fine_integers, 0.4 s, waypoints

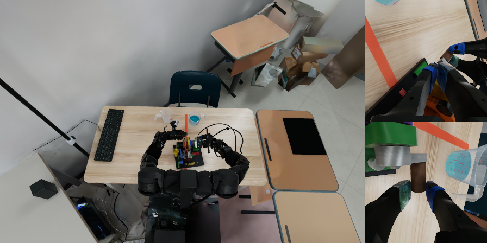R 384 -101 81, 54 46 -71, 74 14 65, 17. L 396 -3 118, 36 -80 -49, -38 -60 71, 0. Camera -172 31 1268, 50 0 -87, 3 -100 2
38422,-10099,8095,16102,22269,10983,1652,39551,-342,11802,21297,-2268,6319,0

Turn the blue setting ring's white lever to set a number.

38431,-10106,8103,16101,22254,11002,0,40058,-836,10895,21292,-2316,6414,0
